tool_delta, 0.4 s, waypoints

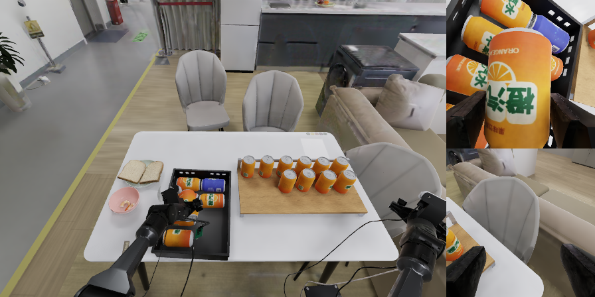R 623 604 321, 67 44 60, 68 -4 -73, 83. L -121 747 404, 22 82 52, 90 -38 23, 65. Camera 895, 1 71 70, 100 -1 0

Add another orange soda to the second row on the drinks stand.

R500500500500500500501 L514595526481490445459
